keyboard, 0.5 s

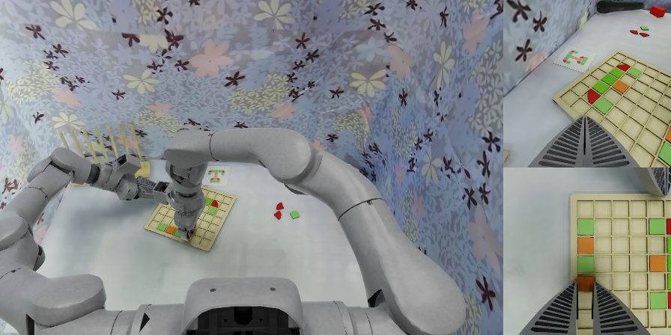R -172 972 576, -9 99 4, 36 0 93, 21. L -272 975 732, 66 70 26, 37 0 -93, 0. Camera 998, 1 75 66, 100 -2 0

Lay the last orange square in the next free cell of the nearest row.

R> d1 z12
